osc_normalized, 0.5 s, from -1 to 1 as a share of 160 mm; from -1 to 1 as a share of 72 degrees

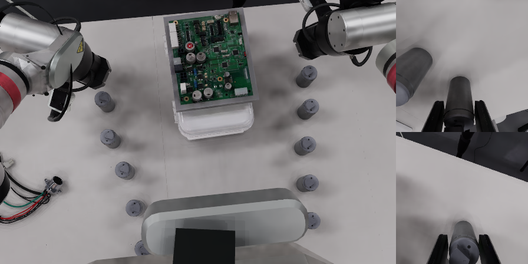R 475 -295 57, 31 11 -94, 34 -94 0, 34. L 456 193 54, 12 -7 -99, 49 87 0, 34. Camera 134 -9 944, 18 -2 -98, -10 -99 0

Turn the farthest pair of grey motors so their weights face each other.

[0.000, 0.003, 0.014, 0.000, 0.000, 0.000, -0.24, -0.001, -0.002, 0.015, 0.000, 0.000, 0.000, -0.24]
